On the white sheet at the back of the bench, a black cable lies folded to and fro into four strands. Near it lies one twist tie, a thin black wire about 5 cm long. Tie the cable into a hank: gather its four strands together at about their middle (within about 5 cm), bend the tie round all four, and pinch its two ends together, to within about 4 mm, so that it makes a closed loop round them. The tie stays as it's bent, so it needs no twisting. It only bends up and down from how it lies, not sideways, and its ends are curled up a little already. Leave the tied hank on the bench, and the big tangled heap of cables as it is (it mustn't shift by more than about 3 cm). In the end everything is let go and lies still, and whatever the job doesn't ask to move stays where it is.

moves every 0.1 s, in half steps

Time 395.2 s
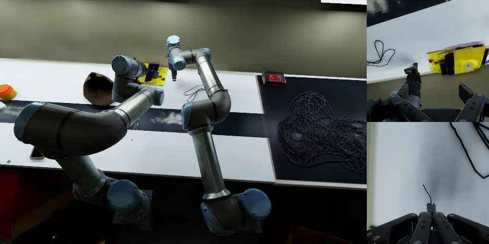C557 R494760508500600504503504400001 L461703468521573565405500532087

R520500498500488500500
R532492498501480498500
R543488497501476498500
R551488493501470498500
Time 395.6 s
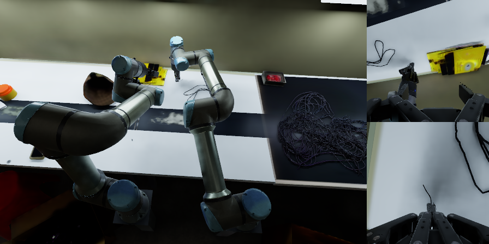C557 R500760507500600503516503401001 L461703468521573565405500532087

R560488490500464500500
R564488483500460500500
R573488477500458500500
R574488471500456500500
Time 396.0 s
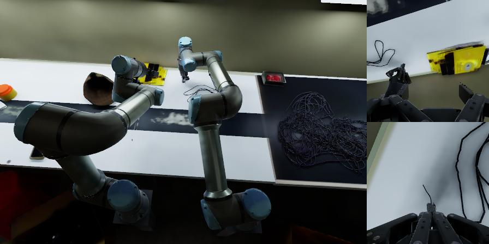C557 R512759504500600503540503408001 L461703468521573565405500532087

R576490466498452499500
R576490459498450499500
R577492451501450498500
R576492447500452500500
